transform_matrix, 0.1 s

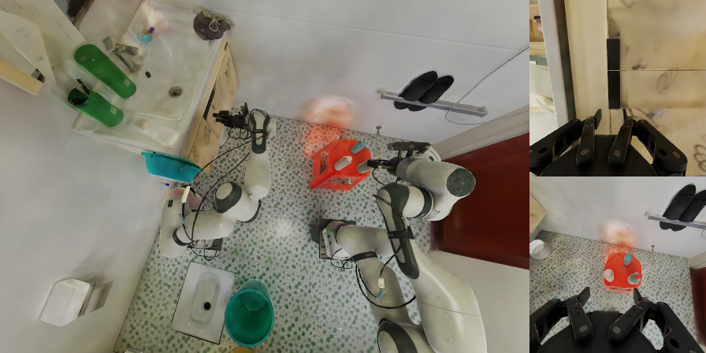R 344 -476 810, 46 -1 -89, 2 -100 3, 89. L 596 341 702, 15 99 -2, -2 -2 -100, 48. Camera 72 -1 1550, 23 5 -97, 7 -100 -3
right matrix: 0.886 0.021 0.463 0.344 0.031 -0.999 -0.014 -0.476 0.462 0.027 -0.886 0.810; gripper: 0.089
left matrix: 0.988 -0.022 0.153 0.596 -0.153 -0.020 0.988 0.341 -0.019 -1.000 -0.023 0.702; gripper: 0.048

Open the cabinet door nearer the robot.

left matrix: 0.987 -0.015 0.159 0.602 -0.160 -0.012 0.987 0.343 -0.013 -1.000 -0.014 0.694
